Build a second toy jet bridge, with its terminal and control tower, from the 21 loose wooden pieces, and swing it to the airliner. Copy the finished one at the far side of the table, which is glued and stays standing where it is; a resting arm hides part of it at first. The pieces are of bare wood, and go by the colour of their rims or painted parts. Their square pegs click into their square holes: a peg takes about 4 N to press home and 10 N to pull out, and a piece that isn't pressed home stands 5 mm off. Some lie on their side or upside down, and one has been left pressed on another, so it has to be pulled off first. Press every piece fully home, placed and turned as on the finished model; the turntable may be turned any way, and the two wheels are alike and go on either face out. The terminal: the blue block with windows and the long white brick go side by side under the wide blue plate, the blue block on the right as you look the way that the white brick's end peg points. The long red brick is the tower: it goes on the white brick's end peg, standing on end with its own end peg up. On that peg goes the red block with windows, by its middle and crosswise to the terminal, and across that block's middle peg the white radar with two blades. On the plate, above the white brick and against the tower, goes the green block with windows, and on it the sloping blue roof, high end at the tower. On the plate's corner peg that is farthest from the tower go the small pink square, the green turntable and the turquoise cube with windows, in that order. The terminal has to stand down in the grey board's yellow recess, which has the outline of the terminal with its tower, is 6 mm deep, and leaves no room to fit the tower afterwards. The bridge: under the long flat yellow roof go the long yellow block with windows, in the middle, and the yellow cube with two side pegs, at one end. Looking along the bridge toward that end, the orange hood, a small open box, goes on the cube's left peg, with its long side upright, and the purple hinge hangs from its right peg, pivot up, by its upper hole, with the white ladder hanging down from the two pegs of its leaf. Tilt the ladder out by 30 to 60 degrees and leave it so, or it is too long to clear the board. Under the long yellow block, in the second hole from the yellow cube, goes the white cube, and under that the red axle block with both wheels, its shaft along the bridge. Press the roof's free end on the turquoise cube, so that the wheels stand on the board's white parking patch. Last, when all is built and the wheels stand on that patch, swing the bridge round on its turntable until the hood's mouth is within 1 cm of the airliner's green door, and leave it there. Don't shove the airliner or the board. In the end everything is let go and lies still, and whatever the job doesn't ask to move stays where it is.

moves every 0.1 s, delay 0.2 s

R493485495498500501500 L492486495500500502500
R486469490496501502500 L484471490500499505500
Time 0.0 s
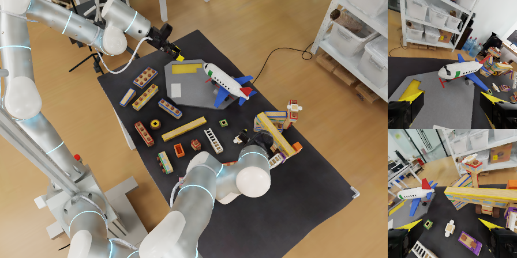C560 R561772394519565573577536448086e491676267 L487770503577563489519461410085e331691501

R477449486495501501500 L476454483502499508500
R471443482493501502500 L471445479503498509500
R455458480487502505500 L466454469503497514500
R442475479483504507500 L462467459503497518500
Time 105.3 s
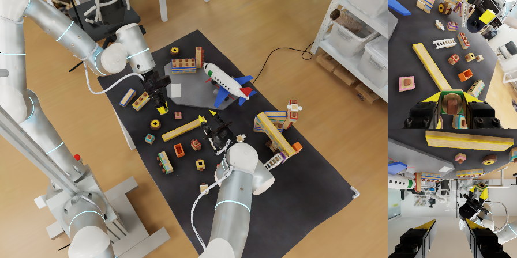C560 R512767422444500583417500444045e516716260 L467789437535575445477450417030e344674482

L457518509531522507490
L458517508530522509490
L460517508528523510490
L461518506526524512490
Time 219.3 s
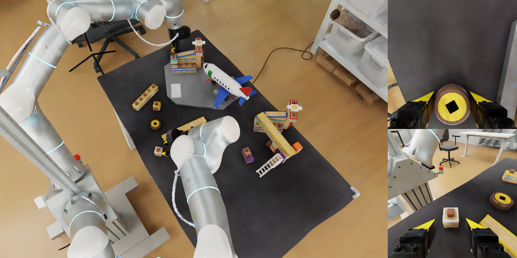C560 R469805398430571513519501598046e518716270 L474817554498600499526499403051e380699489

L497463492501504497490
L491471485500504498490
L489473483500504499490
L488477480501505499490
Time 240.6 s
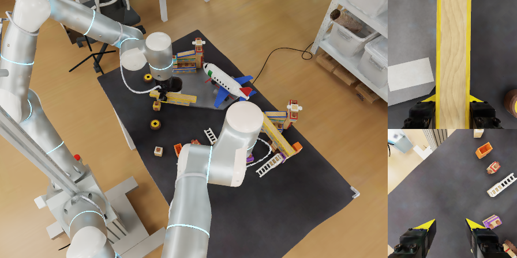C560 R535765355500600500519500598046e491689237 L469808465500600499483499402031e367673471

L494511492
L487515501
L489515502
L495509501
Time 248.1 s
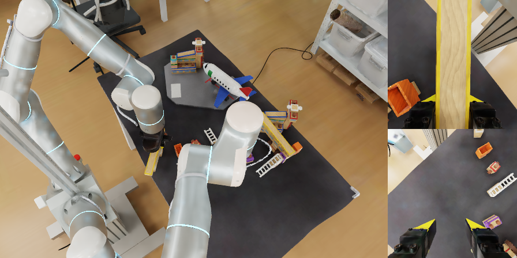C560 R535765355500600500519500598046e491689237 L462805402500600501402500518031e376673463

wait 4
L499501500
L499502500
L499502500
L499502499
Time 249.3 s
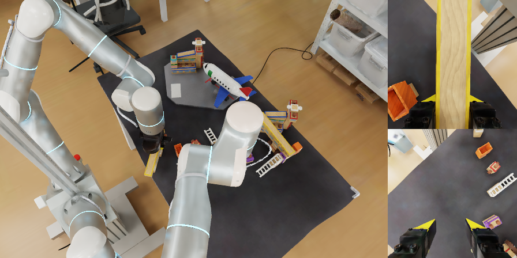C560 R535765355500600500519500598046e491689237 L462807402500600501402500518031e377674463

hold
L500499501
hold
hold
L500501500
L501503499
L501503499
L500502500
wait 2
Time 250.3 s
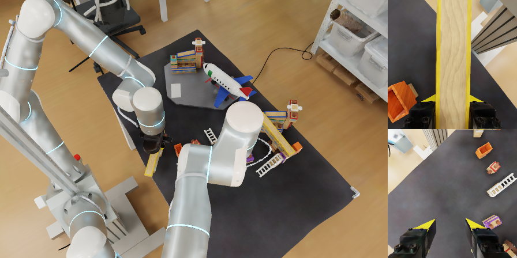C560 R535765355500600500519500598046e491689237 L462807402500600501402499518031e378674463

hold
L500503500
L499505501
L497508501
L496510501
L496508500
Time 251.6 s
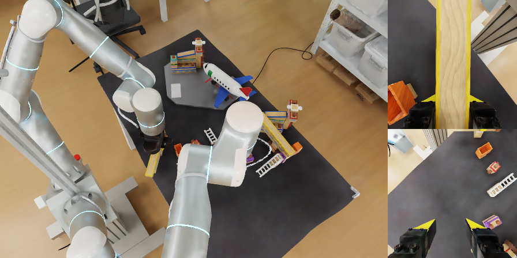C560 R535765355500600500519500598046e491689237 L462809402500600501402500518031e378675463

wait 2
L499484499
L499468499
L516460499500489498490
L530462500500477497490
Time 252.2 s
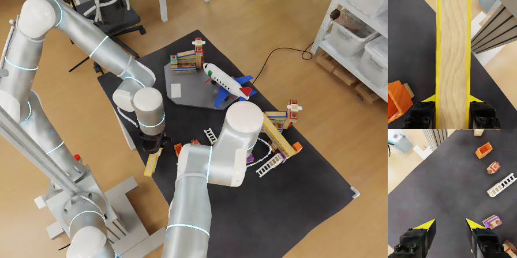C560 R535765355500600500519500598046e491689237 L461805403497600501402497518031e377674462

L542472503501468497490
L548482504501463498490
L549488504501461499490
L549490504501461499490
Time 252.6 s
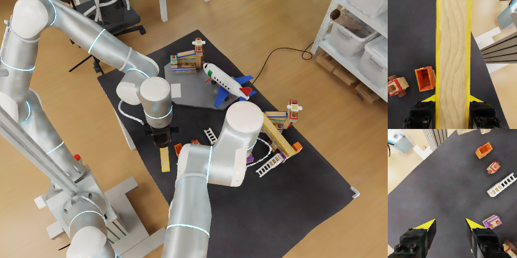C560 R535765355500600500519500598046e491689237 L471794403499600500402499480031e376671459

L534503503501477499490
L518517502501492499490
L504517500
L500509501
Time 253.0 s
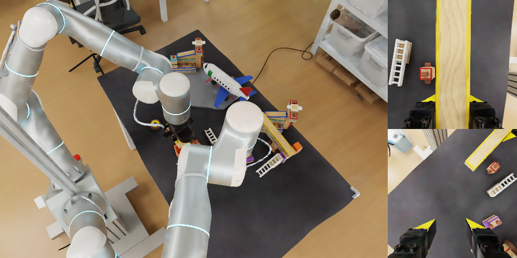C560 R535765355500600500519500598046e491689237 L487793404500600500420500440031e384673452

hold
hold
hold
hold
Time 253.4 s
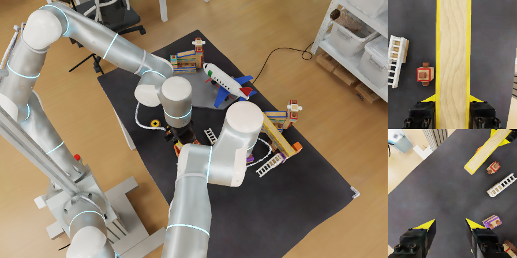C560 R535765355500600500519500598046e491689237 L486796404499600501420500440031e386675451

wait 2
L516501506
L532502512
L543503515
L544504515
L528505508
L512505502
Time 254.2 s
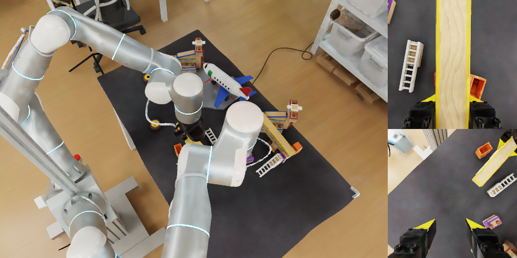C560 R535765355500600500519500598046e491689237 L500796410499600501420500440031e392679450

L501504498
L499503498
hold
hold
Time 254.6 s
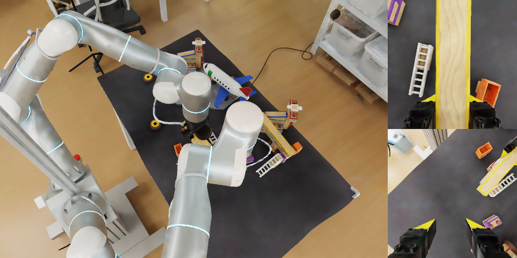C560 R535765355500600500519500598046e491689237 L503797410499600501421500439031e395682450

hold
hold
L499501499
L499502500
L499502499
L499502499500500501490
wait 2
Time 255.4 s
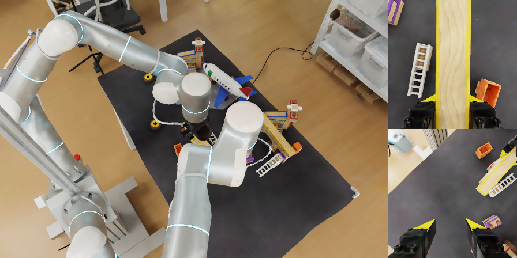C560 R535765355500600500519500598046e491689237 L503798410499600501420500440031e396682450

L501499501
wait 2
L500500501
L499500501
hold
L499501500
L500503500
L500503500
L500502500
hold
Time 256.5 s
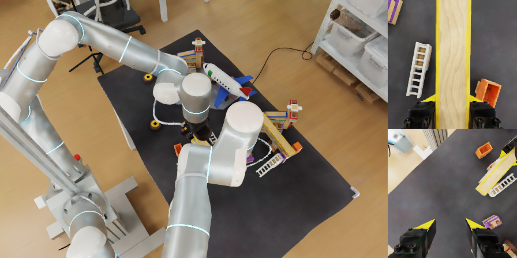C560 R535765355500600500519500598046e491689237 L503799410499600501420499440031e396682450

hold
L499503500
L498506501
L497509501
L496511501
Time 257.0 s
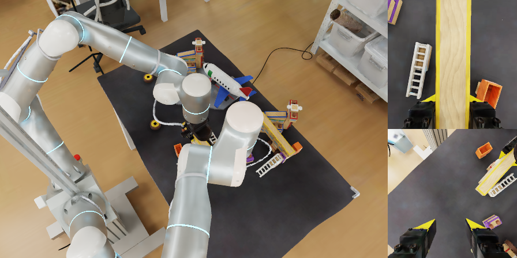C560 R535765355500600500519500598046e491689237 L503800410499600501420500440031e396683450

L496509501
L496506501
L496506501
L496506501
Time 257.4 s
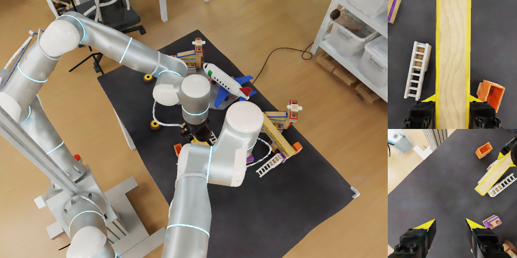C560 R535765355500600500519500598046e491689237 L503801410500600500420500440031e396683450

L498503501
L499500501
hold
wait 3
L491495511
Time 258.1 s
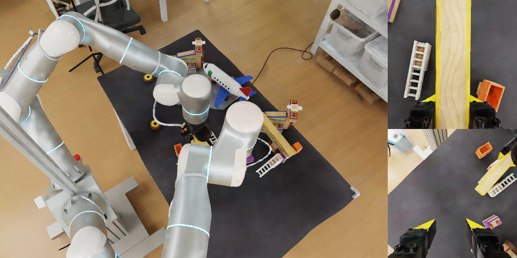C560 R535765355500600500519500598046e491689237 L503801410499600501420499439031e395682451

L482490523
L474483539
L470478547
R487506512501495499519 L467476551
R474511525502491498519 L466476551
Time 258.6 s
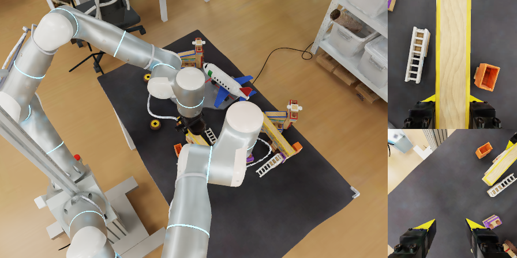C560 R535765355500600500519500598046e491689238 L494797421498600501419499441031e387678457

R456519539502485497511 L466476551
R446523547502482497500 L466476550
R441525549501480497500 L466476550
R441526550501480496500 L466477550
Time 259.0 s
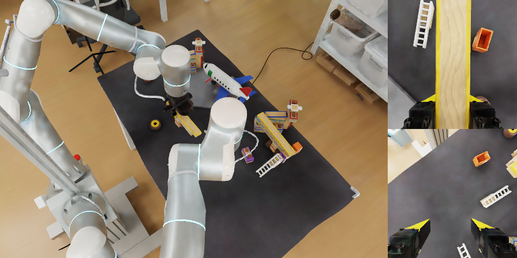C560 R526769366503600503506496600064e494690241 L482790437498600501419499441031e373673465

R441525550502481496500 L466477550
R440526549501480496500 L466477550
R441527549500480496500 L467476550499498498490
R441527550500481496500 L467476550499498498490
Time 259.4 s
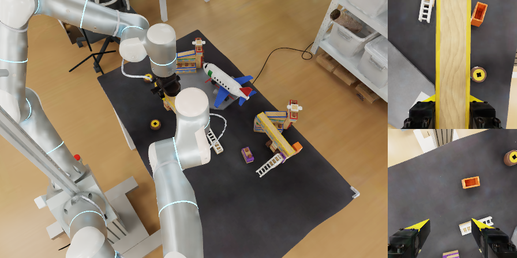C560 R503779388509599509477494597065e502693257 L468781458497600501419499441031e354669472

R441527549500481496500 L466477550500497498490
R441527549500481496500 L466477550500497498490
R441527549500481495500 L466477549
R442527550500482495500 L466476550
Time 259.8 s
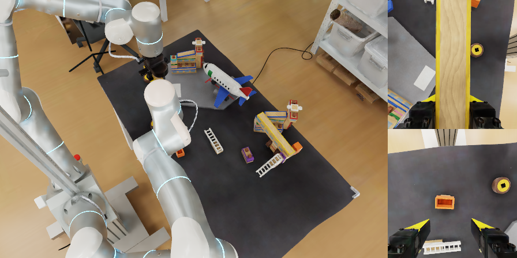C560 R482788408513598513453495588065e508696279 L455774476498600501419499441031e337668475

R443527549500482495500 L473480541
R444526550500482494500 L481483533
R459526537499487496500e486506556 L490491517
R474525525499492498500 L497496507
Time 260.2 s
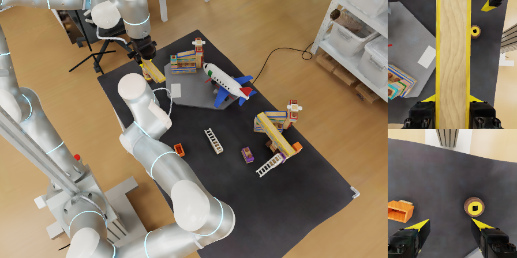C560 R461797427517597518432498574065e507700303 L444767491499600500420499440031e325669477

R493515512500497498500 L500499501
R498507504
hold
hold
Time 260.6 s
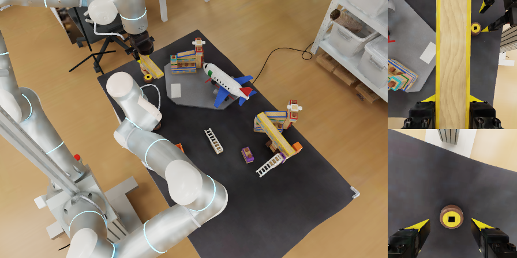C560 R455803433518597519428500569065e505702315 L443766493499600500421500439031e322669477

hold
R502513504
R505527506500501500500
R507534503
R508531502
